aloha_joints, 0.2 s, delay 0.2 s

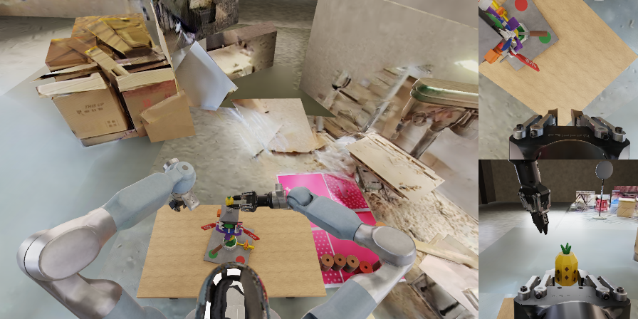R joints -130 -38 89 96 89 8 -41, 501 16 789, 10 96 -26, 99 -10 0, 33. L joints 79 67 -58 -102 -37 -11 66, 463 214 798, 19 17 -97, -63 77 1, 21. Camera -59 1 1676, 68 -3 -74, -1 -100 2
[1.380, 1.164, -1.012, -1.785, -0.649, -0.185, 1.145, 0.20, -2.263, -0.669, 1.547, 1.671, 1.547, 0.142, -0.716, 0.32]

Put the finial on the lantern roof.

[1.380, 1.164, -1.012, -1.785, -0.649, -0.185, 1.145, 0.20, -2.280, -0.674, 1.549, 1.657, 1.558, 0.161, -0.735, 0.14]
